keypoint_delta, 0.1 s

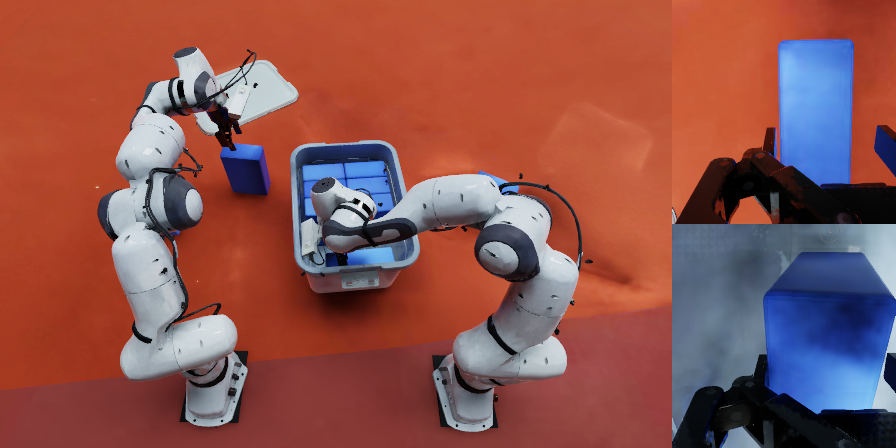R 56 1082 504, 20 96 -21, -11 23 97, 87. L -329 938 904, 21 98 -2, -10 0 -99, 77. Camera 1210, 2 86 52, 100 -3 0

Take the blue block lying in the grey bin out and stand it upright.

R501491491497517521495492535 L500500500500500495500500504
